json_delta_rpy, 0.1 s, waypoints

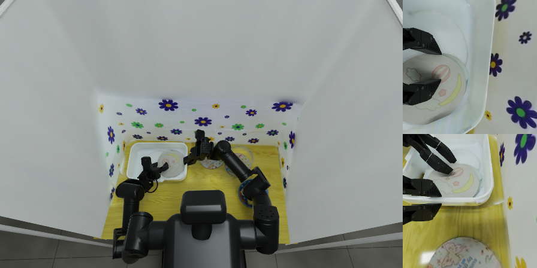R 443 83 69, 2 47 -88, -2 -88 -47, 14. L 454 247 24, 66 -18 -73, -9 -98 15, 55. Camera -85 -5 1349, 49 0 -87, -3 -100 -1

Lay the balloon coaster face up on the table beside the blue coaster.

{"right": {"position": {"x": 0.2, "y": 1.0, "z": 0.0}, "rotation": {"roll": 0.0, "pitch": 0.1, "yaw": 0.1}, "grip": 0.06}, "left": {"position": {"x": -0.5, "y": -17.0, "z": 0.4}, "rotation": {"roll": -0.2, "pitch": -0.1, "yaw": -0.5}}}
